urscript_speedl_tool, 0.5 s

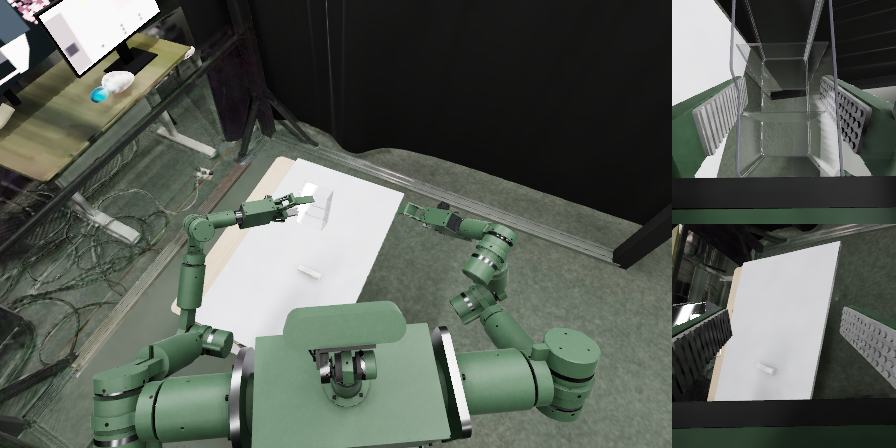R 202 913 605, -36 71 61, 83 55 -14, 85. L -108 977 694, 84 34 42, 40 -92 -6, 60. Camera 1265, -1 84 54, 100 2 0

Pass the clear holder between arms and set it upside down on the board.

speedl(in_tool([0.047, -0.152, 0.021, 0.36, 0.26, 0.36]), a=5) # right
rq_move(0) # right
speedl(in_tool([0.045, 0.139, 0.072, -0.56, 0.07, -0.45]), a=5) # left
rq_move(117) # left
